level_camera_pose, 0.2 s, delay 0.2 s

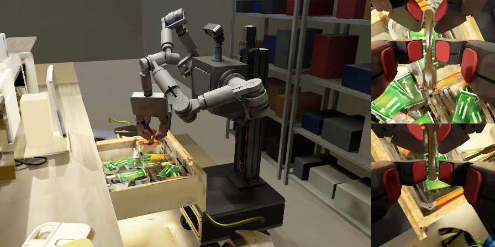R -167 700 1722, -8 90 -43, -98 1 19, 3. L -165 698 1676, 6 94 33, 98 0 -18, 3. Base. Camera 676, 0 34 94, 100 0 0
R458675681492590457402501519003 L459675669506594533598500482003 B500500500

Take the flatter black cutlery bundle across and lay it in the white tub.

R458676680492590457402501519000 L458675668506595532598500482000
